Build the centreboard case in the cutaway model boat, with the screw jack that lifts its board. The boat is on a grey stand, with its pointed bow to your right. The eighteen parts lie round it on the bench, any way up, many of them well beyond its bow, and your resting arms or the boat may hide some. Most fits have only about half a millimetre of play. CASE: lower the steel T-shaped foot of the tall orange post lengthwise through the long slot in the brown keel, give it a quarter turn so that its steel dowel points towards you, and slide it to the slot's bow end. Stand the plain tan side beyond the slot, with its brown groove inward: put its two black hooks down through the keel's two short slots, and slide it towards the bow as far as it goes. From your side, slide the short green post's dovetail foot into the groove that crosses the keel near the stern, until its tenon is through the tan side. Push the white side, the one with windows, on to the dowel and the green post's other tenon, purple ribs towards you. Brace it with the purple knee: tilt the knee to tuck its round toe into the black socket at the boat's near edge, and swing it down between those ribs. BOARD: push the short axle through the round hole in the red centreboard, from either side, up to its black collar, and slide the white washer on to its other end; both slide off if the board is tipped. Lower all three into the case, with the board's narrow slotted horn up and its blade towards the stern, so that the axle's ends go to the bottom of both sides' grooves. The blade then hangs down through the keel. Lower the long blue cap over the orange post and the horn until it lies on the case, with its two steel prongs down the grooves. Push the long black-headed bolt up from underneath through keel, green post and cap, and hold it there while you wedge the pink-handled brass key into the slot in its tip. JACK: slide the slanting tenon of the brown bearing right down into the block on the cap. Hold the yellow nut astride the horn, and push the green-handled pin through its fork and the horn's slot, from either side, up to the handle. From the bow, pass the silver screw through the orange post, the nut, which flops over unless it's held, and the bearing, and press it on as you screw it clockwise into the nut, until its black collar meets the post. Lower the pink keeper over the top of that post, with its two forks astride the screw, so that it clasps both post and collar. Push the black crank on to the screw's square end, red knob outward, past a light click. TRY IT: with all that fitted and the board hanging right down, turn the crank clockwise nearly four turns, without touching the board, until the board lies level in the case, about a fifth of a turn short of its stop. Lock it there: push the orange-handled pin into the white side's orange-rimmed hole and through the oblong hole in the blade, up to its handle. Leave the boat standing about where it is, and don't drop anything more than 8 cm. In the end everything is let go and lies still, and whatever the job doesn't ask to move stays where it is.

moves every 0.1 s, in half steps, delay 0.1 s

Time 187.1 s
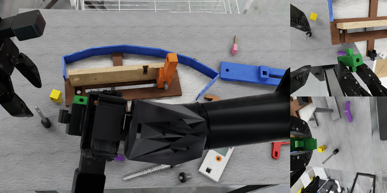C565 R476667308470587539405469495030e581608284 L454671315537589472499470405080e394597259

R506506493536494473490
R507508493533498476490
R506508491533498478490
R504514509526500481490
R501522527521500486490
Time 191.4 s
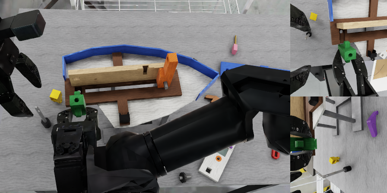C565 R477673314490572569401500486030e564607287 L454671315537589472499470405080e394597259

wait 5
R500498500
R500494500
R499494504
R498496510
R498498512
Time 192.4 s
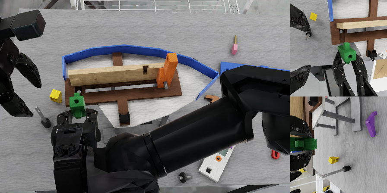C565 R476673314490572568401500486030e564607287 L454671315537589472499470405080e394597259

R500498512
R498496512
R497496514
R500496510
R500496510
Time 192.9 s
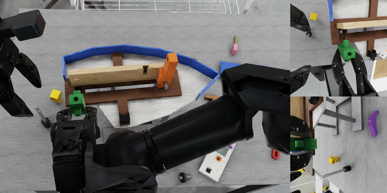C565 R476673315491573568401500486030e564606287 L454671315537589472499470405080e394597259

R500496510
R500496510
R500496510
R500496510
R500496510
R500494510
R500496510
R500496510
R500496510
R500496510
R500496510
R501496506
R500496502
R500498500
R501500496
R502500492
R500502490498498500490
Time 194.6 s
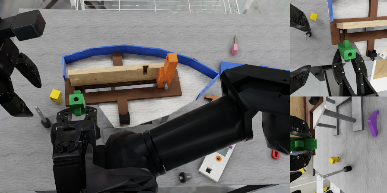C565 R476673315491572569401500486030e564607287 L454671315537589472499470405080e394597259

R499502494
hold
hold
hold
R502494502502502500490
R502490502
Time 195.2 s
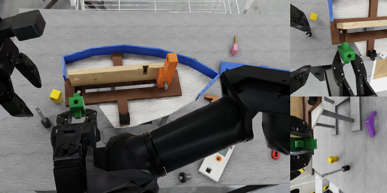C565 R476673314490573568401500486030e564607287 L454671315537589472499470405080e394597259

R499492504
R498496508
R498498510
R500498512
R499498514
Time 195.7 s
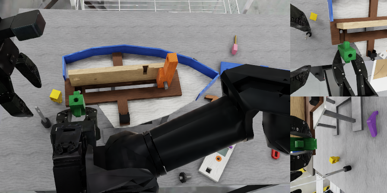C565 R476672315490572568401500486030e564606287 L454671315537589472499470405080e394597259

R499498514
R500498508
R501498504
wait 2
R498498510
R497498516
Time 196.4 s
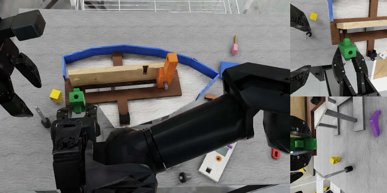C565 R476672317490572568401500486030e564606287 L454671315537589472499470405080e394597259

R498498520
R498500518
R498500520
R498500520
R498500520
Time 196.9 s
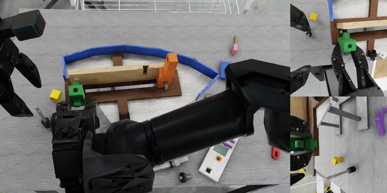C565 R475672321490572569401500486030e564605287 L454671315537589472499470405080e394597259

R498500518
R499500516
R497500516
R498500512
R498500512
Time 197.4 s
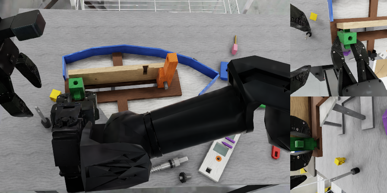C565 R475672325490572569401500486030e564604287 L454671315537589472499470405080e394597259

R498500512
R498500510e502510498
R499500504e503510496
hold
hold
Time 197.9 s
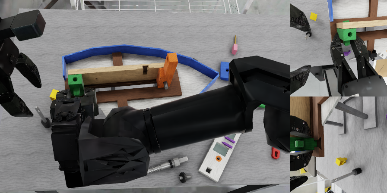C565 R475672327490572569401500486030e564605287 L454671315537589472499470405080e394597259

hold
R500500502500500502514
R500500502500500500510
R500500500500500500508
hold
hold
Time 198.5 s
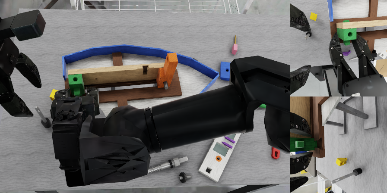C565 R475672327490572569401500486038e564605287 L454671315537589472499470405080e394597259

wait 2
R499494494
R500490488
R502482482
R504476480
R502474478
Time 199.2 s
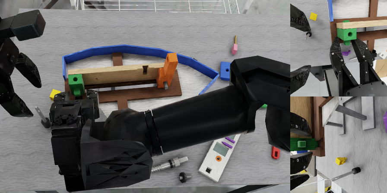C565 R475670324490572569401500486038e565605287 L454671315537589472499470405080e394597259

R502474478
R500484488
R500494498
hold
hold
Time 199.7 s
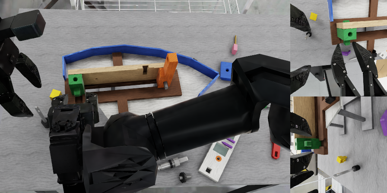C565 R475666321490572569401500486038e566603288 L454671315537589472499470405080e394597259

R510490482496490497500
R517482465493480494500
R527470448489470494539
R535464438485462493539
R552462435480462498531
R562462435475464501513
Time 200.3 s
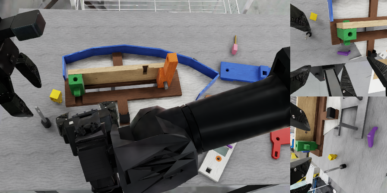C565 R482661309479580556407501463069e580595286 L454671315537589472499470405080e394597259

R577468440474468507500
R585470446475472511500
R599482453476480516500
R603486458478486520500
R609496465480492520500
